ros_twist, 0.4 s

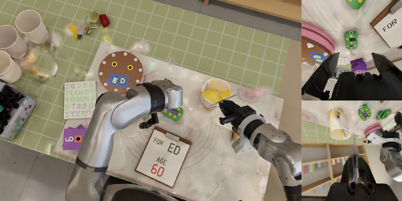R 308 -106 200, 52 58 -63, -60 77 22, 8. L 247 103 70, -22 30 -93, -85 -52 4, 79. Camera 78 9 924, 24 8 -97, 31 -95 0

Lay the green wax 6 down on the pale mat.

right_twist: {linear: {x: 0.000, y: -0.001, z: 0.000}, angular: {x: 0.00, y: 0.00, z: 0.00}}
right_gripper: {position: 0.000}
left_twist: {linear: {x: 0.014, y: -0.013, z: -0.028}, angular: {x: 0.03, y: 0.01, z: 0.03}}
left_gripper: {position: 0.080}
